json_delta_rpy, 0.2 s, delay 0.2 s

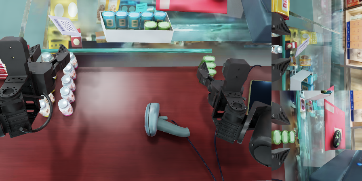R 519 -262 123, 82 -6 -57, -8 -100 0, 56. L 518 209 230, 82 0 -57, 0 -100 0, 56. Camera 149 2 868, 37 -3 -93, -1 -100 2

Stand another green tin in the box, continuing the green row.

{"right": {"position": {"x": 0.3, "y": -0.2, "z": -0.4}}}
